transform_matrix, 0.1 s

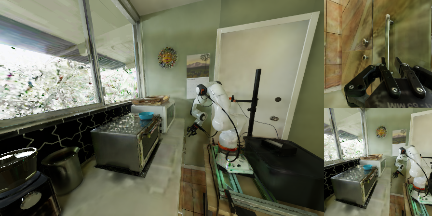R 313 -361 -102, 55 41 -73, 77 9 63, 29. Camera 209 772 480, 35 -91 -20, -93 -35 -4
matrix: -0.325 0.772 0.546 0.313 0.906 0.088 0.415 -0.361 0.272 0.629 -0.728 -0.102; gripper: 0.029

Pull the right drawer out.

matrix: -0.326 0.774 0.544 0.318 0.906 0.090 0.415 -0.360 0.272 0.627 -0.730 -0.107; gripper: 0.030
